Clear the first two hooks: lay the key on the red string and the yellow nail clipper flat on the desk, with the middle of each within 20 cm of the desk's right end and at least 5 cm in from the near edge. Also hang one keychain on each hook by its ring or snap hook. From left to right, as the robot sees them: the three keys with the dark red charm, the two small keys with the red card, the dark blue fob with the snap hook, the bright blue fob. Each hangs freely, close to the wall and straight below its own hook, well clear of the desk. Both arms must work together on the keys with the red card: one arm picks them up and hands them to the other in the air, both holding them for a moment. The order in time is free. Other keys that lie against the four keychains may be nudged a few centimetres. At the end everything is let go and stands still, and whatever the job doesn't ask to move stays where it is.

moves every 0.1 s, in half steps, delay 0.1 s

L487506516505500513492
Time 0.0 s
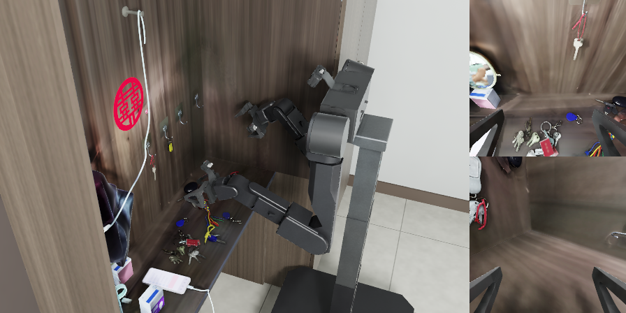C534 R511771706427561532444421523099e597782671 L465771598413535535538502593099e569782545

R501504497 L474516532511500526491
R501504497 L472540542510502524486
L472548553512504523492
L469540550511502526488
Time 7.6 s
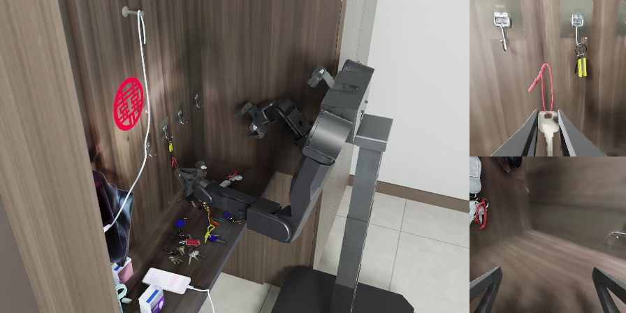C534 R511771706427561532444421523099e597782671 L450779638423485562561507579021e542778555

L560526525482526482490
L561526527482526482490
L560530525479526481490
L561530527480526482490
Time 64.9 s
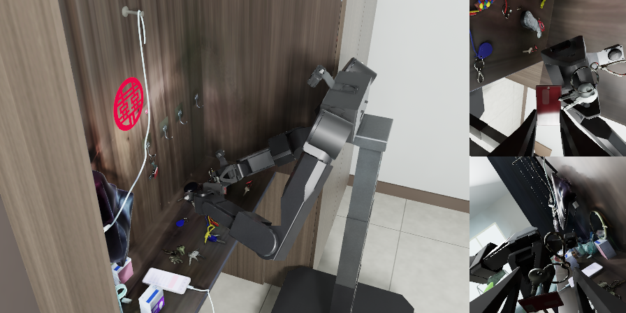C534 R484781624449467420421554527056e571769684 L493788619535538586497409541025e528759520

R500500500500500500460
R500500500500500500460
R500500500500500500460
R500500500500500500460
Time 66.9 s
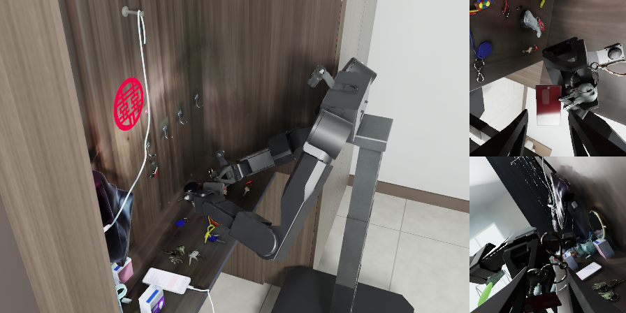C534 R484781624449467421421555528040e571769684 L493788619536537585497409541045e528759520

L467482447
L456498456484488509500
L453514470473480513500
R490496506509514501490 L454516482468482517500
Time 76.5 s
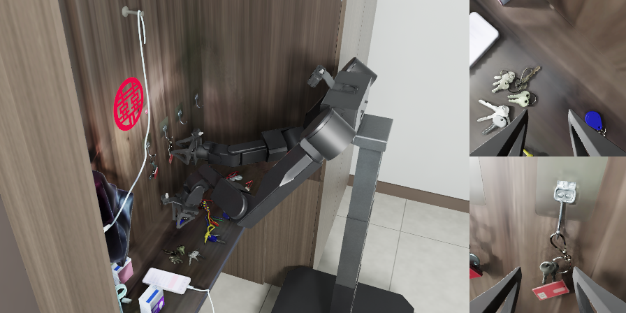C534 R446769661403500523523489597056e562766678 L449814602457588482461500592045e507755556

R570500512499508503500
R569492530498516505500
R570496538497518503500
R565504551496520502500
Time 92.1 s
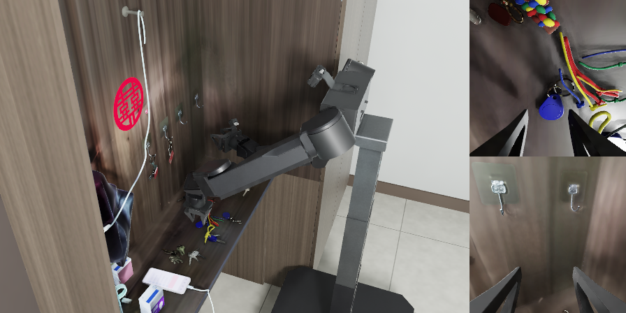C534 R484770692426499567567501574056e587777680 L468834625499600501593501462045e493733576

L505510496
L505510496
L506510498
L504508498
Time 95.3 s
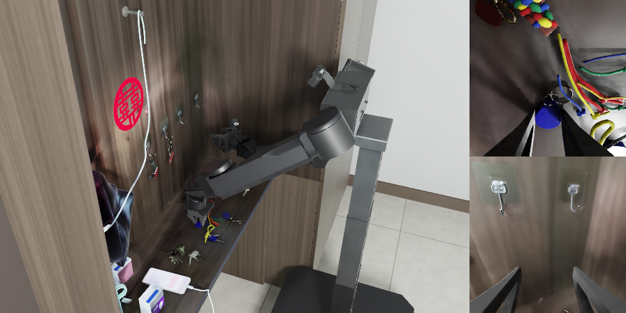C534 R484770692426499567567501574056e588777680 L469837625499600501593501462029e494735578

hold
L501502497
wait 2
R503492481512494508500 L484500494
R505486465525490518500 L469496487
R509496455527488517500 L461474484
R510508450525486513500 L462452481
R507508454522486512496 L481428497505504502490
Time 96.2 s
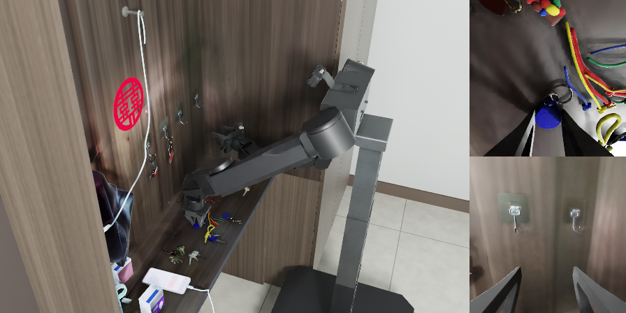C534 R486764686425477562564497577056e590778679 L467836623501600499592498462029e493733579

R505508461520488511500 L483406505512510504490
R503508471519492509500 L494410516516512502490
R503510475516492508500 L507414523518516501490
R504510472516492508500 L516412524520520501490
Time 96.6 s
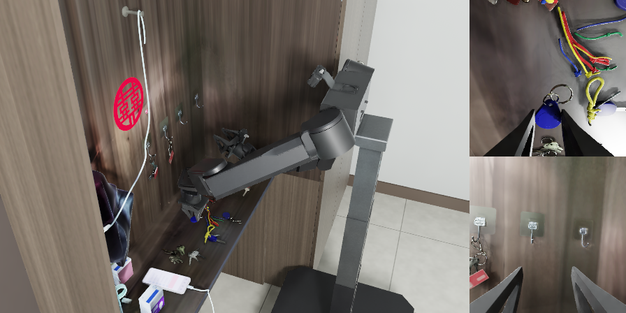C534 R487762680424460551559492581053e592779678 L466824621500600502591501458029e489727567

R505508470516492508500 L515404520520522501490
R502512478512494502500 L501426513514514503490
R502510478512494504500 L502426514514514503490
R504504472516492508500 L512420514516518502490
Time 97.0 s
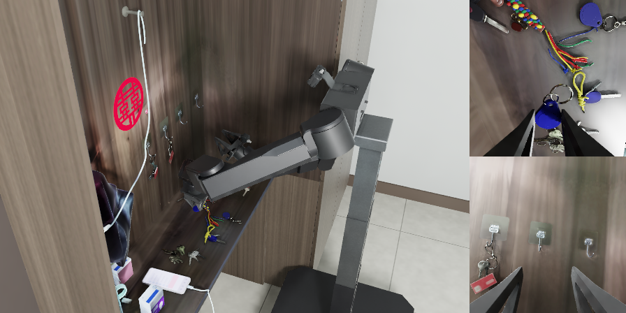C534 R488761675426450544556489582053e592779678 L469812622501599510585504448029e487721558

R502506469519492509500 L512404512519520503490
R502508478515494505500 L499424509515514505490
R499508477512494504495 L503426512514514503490
R501498471517492510495 L514420512516518502490
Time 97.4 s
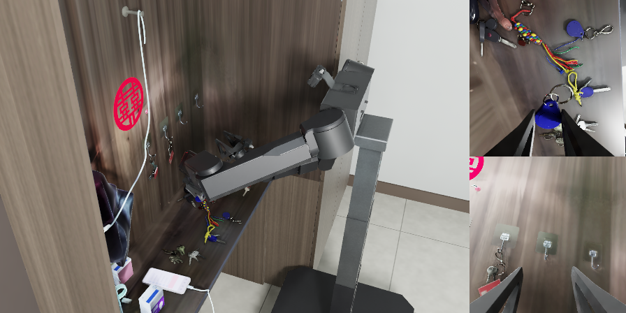C534 R489760671428440535553484583052e592779678 L472801623503598518580509440029e486715551

R501500467520490511500 L508402510519520505490
R498506479513494505500 L496422506514514507490
R500504478513494505500 L501428508513514505490
R499496472517492510500 L513422510514518503490
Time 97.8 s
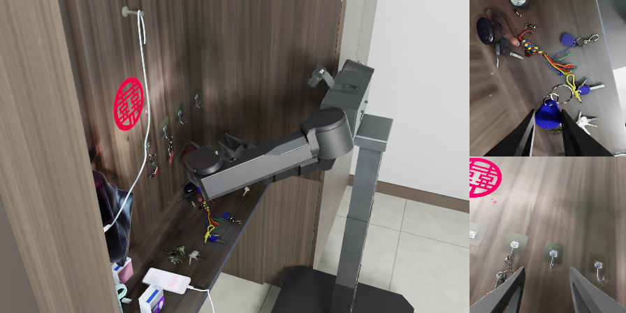C534 R491760666431432525551479583048e591779678 L474789624505596526573514433029e485710546

R498494468520490511500 L509404507518520506490
R496498480513494505500 L496422506514514507490
R496498480514494507500 L502428506513514505490
R499496472520492511500 L513422505514518503490
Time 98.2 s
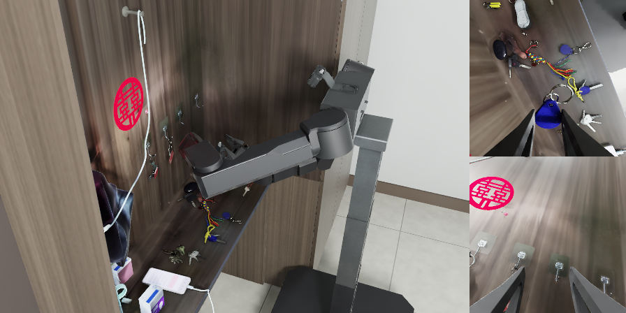C534 R492758661435425515549474584048e590778678 L477777625508594533566520427029e486704541

R498496468522492511500 L511404506518520506490
R495498478513494505500 L498422505514512507490
R498500479514494507495 L504428505513514505490
R500496474518492512495 L514424503515518505490
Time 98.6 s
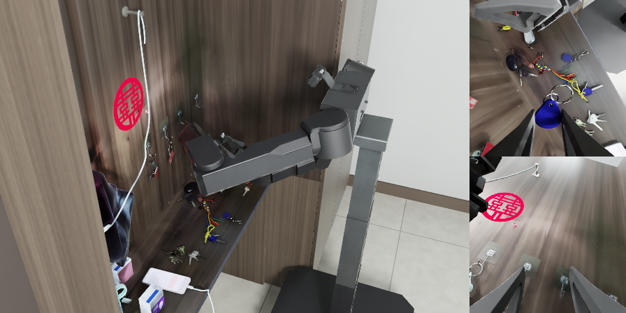C534 R492757656441420503547469583048e588778679 L480766626512591539558526422029e486700538

R497494471520490511500 L510404502518518508490
R495496478514494507500 L503424501514512507490
R497498477514494507500 L503430503512514508490
R501498471517492510500 L514424503513518505490
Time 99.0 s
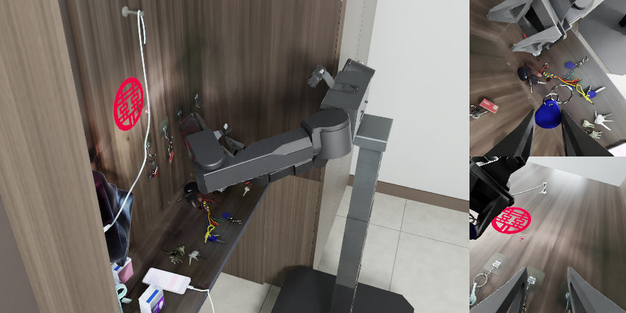C534 R493755652447415492546464581044e585777680 L482754626516588545549532419029e487696534

R500494468521490513500 L513404505518520506490
R495496478514494507500 L503426503514512507490
R497496473517494510500 L507472517509508507490e500478500
R503494460525488518500 L520504527508508503490e495490515
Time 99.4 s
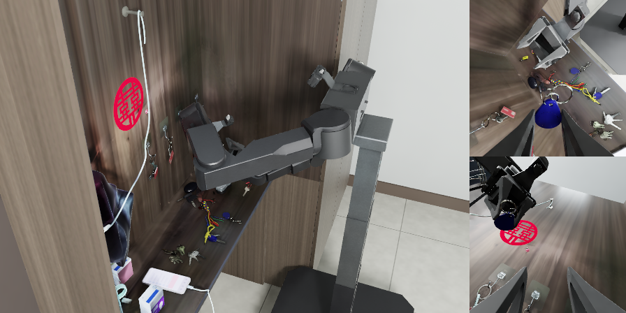C534 R494754647455413480544458579044e583776681 L484743627520584551541540418029e487693533

R496494469518492512500 L518506516502508504490
R493492473517494510495 L514498507501506502490
R503494464518492512495 L507494506502504504490
R499494466518490512500 L506494504
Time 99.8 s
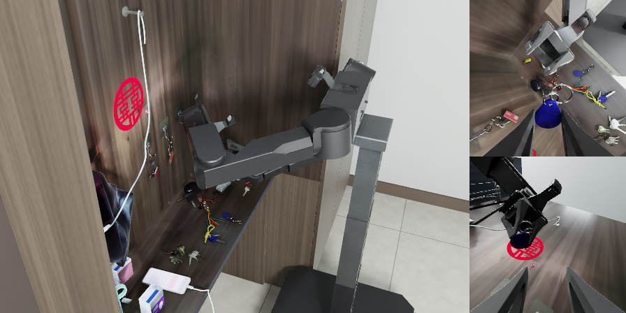C534 R496752642465413465544452576040e579774682 L485744629520583552540542418029e487692534

R495494478511494506500 L506492504
R494494481509496505500 L505492502
R500498478509496507500 L505494502
R497496477510494509500 L503494501e499484503
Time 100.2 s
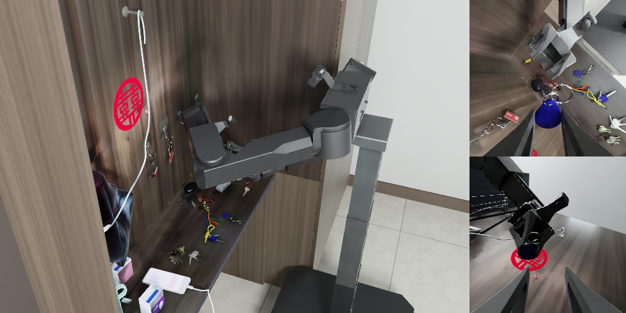C534 R496751638472414457544449573039e577772683 L486744629520583552539542418029e487692534

R497494477509494507500 L501496502e499484503
R496492476511494506500 L499496498
R498494475509494507500
R496494484506498504500
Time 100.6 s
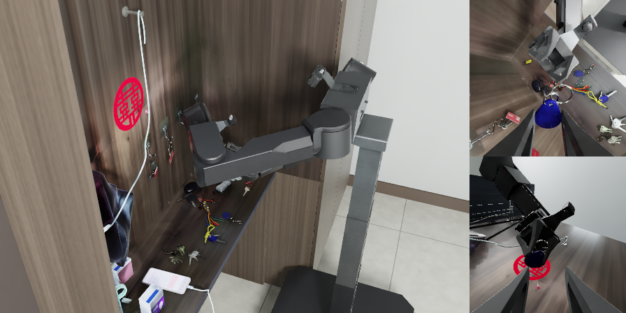C534 R497751635477416450544446571039e575771683 L486743630520583552538543418029e487690534

R494498490
R496500491
R496500491
R496500491
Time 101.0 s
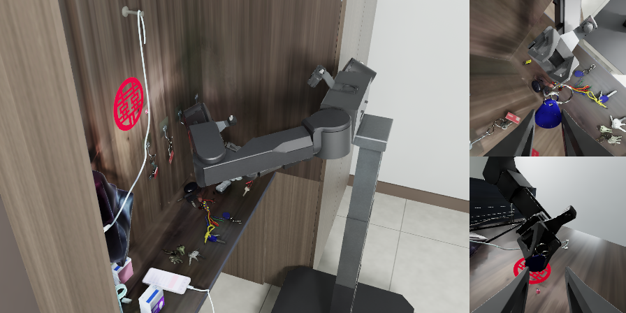C534 R497750635479417449545445570039e574771684 L486744630520583552538542418029e487690534

R496500491
R497498493
R497496493
R498496496
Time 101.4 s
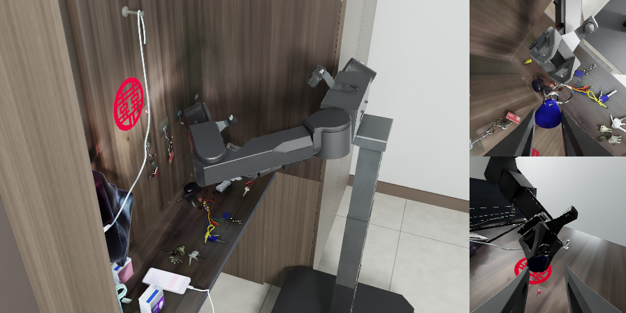C534 R497751634479417448545445570039e574771683 L486743630520583552538543418029e487690534

hold
hold
hold
R495486489501502502500
R491472478502504504500
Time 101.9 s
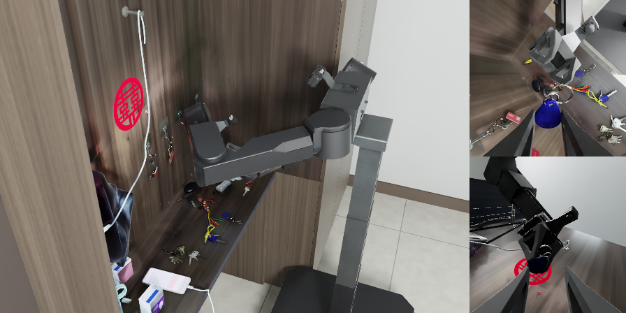C534 R496750633478418448545444569039e573771683 L486743630520583552538543418029e487690534

R490460472
R493454473498500505500
R496456476498500505500
R498460479
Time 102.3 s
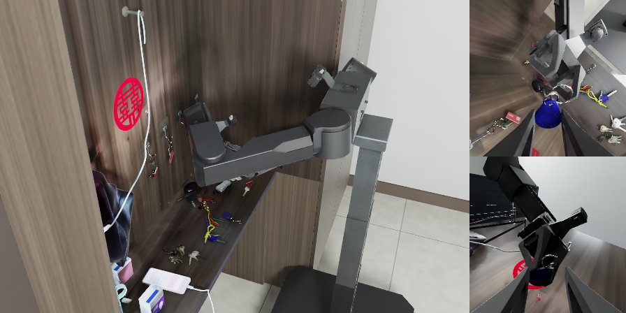C534 R494745629477418448547444568039e570770682 L486743630520583552538543418029e487690534

R503472486
R504484494
R504492498
R504494498
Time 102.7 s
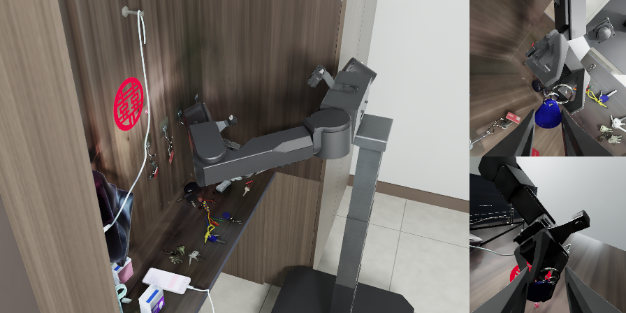C534 R493741627478417448548445568039e569769682 L486743630520583552538543418029e487690534

R504494498
R504494498
R504496498
hold
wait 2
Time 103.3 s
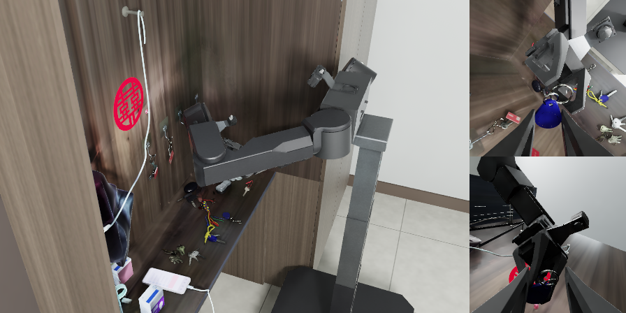C534 R493741627479417448548445569039e569769682 L486743630520583552538543418029e487690534

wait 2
R501500502500500500461
R500500500500500500461
R500500500500500500475
R500500500500500500478
